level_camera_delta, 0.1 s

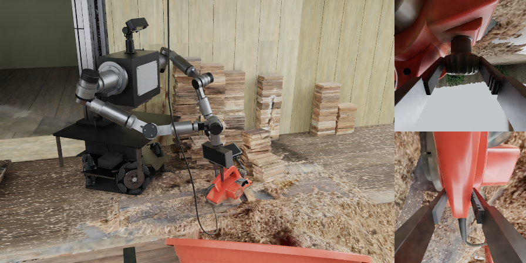R 109 820 1587, 12 99 11, 67 0 -74, 29. L 231 847 1704, 56 47 -68, 78 -3 62, 44. Camera 951, 0 34 94, 100 0 0

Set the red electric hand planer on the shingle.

R502502501501501500471 L501502501499499501456
